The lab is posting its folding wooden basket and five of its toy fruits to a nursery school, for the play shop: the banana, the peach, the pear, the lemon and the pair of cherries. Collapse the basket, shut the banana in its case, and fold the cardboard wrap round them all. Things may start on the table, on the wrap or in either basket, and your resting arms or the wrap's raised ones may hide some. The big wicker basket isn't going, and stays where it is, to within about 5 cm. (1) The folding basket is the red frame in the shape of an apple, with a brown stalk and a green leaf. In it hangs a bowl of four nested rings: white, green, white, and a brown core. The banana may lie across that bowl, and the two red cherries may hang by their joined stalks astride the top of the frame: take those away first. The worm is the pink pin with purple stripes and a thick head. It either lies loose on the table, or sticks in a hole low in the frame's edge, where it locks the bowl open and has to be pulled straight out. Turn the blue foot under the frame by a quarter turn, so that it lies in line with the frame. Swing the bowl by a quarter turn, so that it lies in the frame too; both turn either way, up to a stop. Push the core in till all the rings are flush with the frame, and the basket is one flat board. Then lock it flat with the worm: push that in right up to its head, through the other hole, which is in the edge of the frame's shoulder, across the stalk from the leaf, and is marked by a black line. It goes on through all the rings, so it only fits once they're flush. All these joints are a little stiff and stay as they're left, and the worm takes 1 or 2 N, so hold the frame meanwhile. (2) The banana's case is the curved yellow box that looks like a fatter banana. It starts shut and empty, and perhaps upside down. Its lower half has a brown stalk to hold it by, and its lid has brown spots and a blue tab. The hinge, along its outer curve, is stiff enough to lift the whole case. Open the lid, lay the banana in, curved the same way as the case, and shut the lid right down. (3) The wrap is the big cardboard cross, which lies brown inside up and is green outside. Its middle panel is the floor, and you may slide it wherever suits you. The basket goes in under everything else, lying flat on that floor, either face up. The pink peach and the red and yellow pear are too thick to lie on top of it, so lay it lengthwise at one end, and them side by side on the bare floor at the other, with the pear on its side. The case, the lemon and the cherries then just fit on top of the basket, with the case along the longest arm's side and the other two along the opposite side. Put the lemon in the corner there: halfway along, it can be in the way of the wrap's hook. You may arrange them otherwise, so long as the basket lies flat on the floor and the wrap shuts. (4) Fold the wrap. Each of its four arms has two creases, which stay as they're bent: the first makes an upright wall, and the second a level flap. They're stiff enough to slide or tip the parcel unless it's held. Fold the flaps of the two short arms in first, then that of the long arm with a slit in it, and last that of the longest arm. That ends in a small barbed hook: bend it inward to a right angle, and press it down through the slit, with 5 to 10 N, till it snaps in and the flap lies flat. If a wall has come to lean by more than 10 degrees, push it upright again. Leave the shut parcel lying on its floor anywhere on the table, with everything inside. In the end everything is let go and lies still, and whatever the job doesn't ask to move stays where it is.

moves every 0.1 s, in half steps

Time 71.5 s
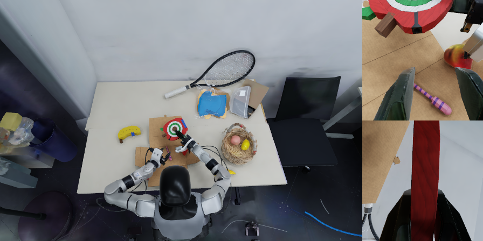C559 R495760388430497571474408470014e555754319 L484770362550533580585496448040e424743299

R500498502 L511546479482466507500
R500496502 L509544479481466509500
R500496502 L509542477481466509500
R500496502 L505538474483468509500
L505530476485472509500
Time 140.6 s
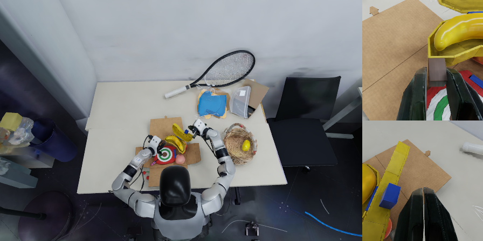C559 R513760393424537553556497583000e558741324 L478775378554548569578501438016e430748307

R470546464
R452504457
R445480451
R439476448498494502500
R441484448
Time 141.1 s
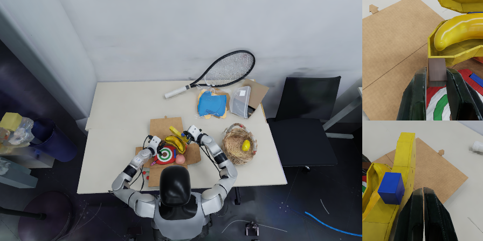C559 R504760385424537554556494583000e561745321 L478776377554548569579500438016e430748307

R443494449
R443510449
R443522451
R450538457496496502500
R458550462494496500500
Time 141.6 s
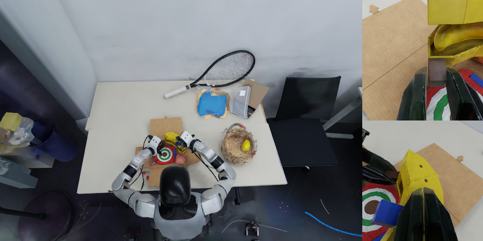C559 R494762377424537553555495583000e560748319 L478776377554548569579500438016e430748307

R471554474
R481550483
R491536489
R496526492
R499522490
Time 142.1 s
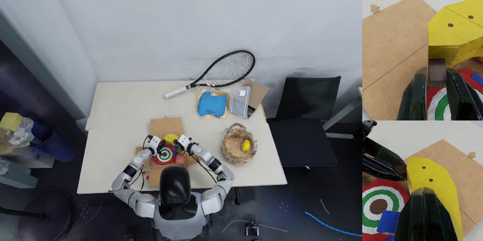C559 R491766375423535552555495584000e559751318 L477776378553549569579501439016e430748307

R499522490
R515498485494502498514
R531472480496504496505
R535458478496504498500e529486486 L500496502
R547454491500514498500e527490482 L486504495500486500490
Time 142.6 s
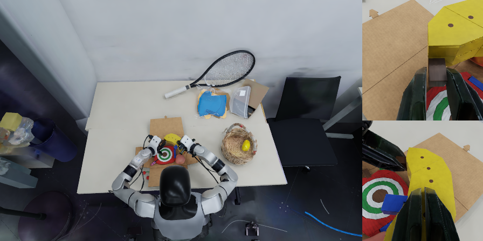C559 R497764372426540554557495582002e563749316 L478775378554547570579501438016e430748306

R562456502504524498506 L475512487498474500490
R564464506504526496506 L475512483498472500490
R564466508506528496507 L473510478498472500490
R570466510506530494505 L469510476498470500490
R564470508506528494500 L471510476498472500490
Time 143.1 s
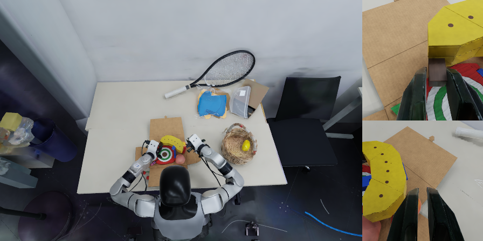C559 R512758374442542570573489567007e568747311 L472777374539547579590500456016e428750300

R564470510506528494500 L471506474500472500490
R572470510506532494500 L468508470498468500490
R566474510504528494500 L470510470498472502490
R568474508504528494508 L472510468496472500490
R574472510506532492508 L468514464496470502490
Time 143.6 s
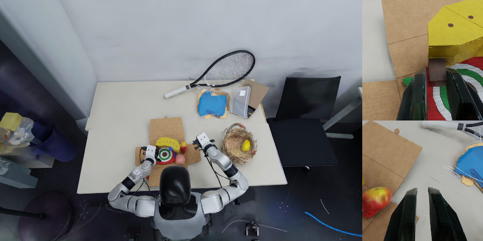C559 R527754377462543582585483549012e572744308 L466778368520547586597499477016e426752294

R568476508506528494505 L472514466496472502490
R568476508506528494506 L472514466496472502490
R578478509504532492505 L472518462494470502490
R572480508504530492500 L476522463492474502490
R576486504502530492507 L482528469494480502490
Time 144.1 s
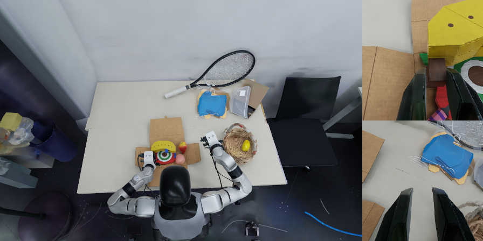C559 R542751378483542589593476529020e575742305 L460781361502550587600498499016e426754289

R584490503502532492507 L482538473494482502490
R580490503502530492500 L483540475496484504490
R580492503503530490509 L491540481496490504490e513522481
R586498499503532490509 L495536488496496506490
R586502497501532490505 L497534490496500506490
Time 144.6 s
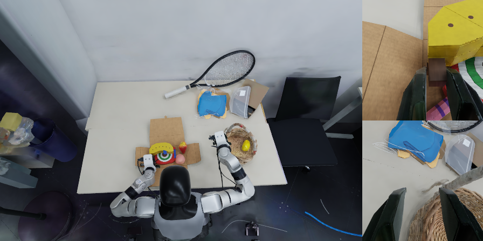C559 R558752378505544590595470509032e577741301 L458786359493550586600498509016e429758286

R588502497503530488511 L499526490496502506490
R590500497503530488511 L503522488494502504490
R594504495503532486506 L503518488494502504490
R564496498503522490500 L503516488496504502490
R564500496501522490509 L503516488496504502521
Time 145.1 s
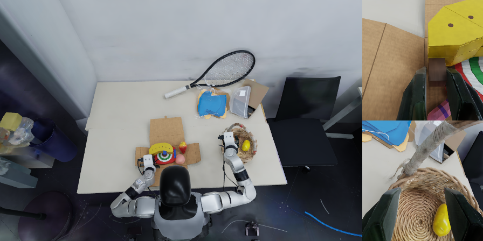C559 R574755377526544586592463492044e578741298 L458787359493550586600498509018e429759285

R574508494497526490509 L503514490496502504521
R583512493497530488506 L500512492496502504516
R581524493489534489506 L500512492
R575534492480536491505 L500506496
R563544490474534495505 L501476484
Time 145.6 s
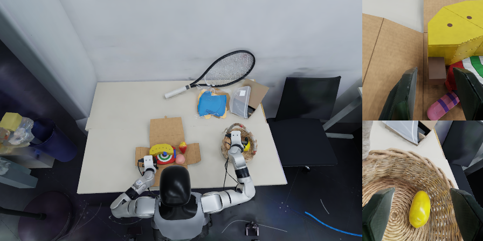C559 R589760376546549574586456475056e577741301 L458788357493551586600500508036e428758285

R553550487470532496500 L502448472
R539540488474524496500 L506442472
R533538490474522496500 L501434484500496496500
R533544488472524498500 L489428489498490498500
R527538490476522499500 L488436493498492498500
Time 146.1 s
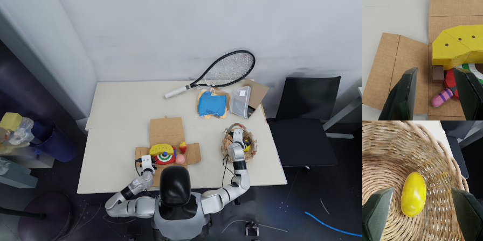C559 R595769375557562554582451470058e573741310 L457775353490551585599501511036e424751285

R529540488472522496500 L479444489496496498505
R531542488470524496500 L467446486496500498505
R525528491478518497500 L467458484496506498511
R521516487488510495500 L479472487498512494509
R510502493 L485486489500518496511e495470452
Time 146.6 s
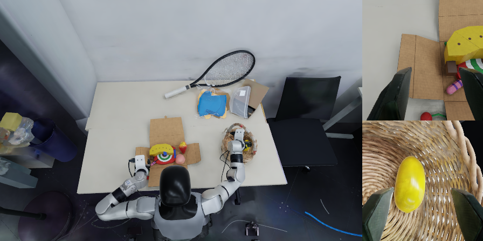C559 R599776374563568537578446468058e568739316 L450769348493557582600502507050e420738279

R504498500 L484488493504520498507e501486452
R504496502 L482494491504524500511
R502496502 L479498489504526504508
R502496502 L481504485502530504510
R502496500 L481506485502530506507
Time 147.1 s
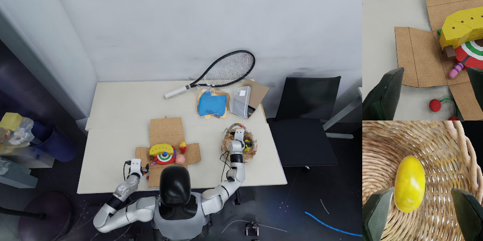C559 R599776374563568537577445468058e568740316 L448771344511559580599500486066e421737268

R502496500 L483512481498532506509
L485516479498532506506
L487518477496534504507
L488520473496536504500
L490520471496540504505
